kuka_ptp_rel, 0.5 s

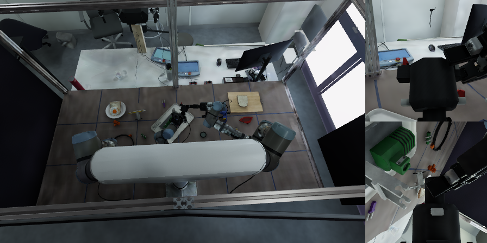R joints 47 -56 91 -182 242 87, 594 -99 257, 21 95 -23, -43 30 85, 74. L joints -21 -134 -84 -141 -59 -46, 540 -54 217, 77 -43 -47, -43 -89 10, 29. Camera -192 -6 1651, 42 -3 -91, -7 -100 0

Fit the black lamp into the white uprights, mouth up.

R: PTP_REL {A1 -0.36, A2 0.24, A3 -0.42, A4 0.55, A5 0.65, A6 -0.35}
R: GRIP(74.5)
L: GRIP(0.0)
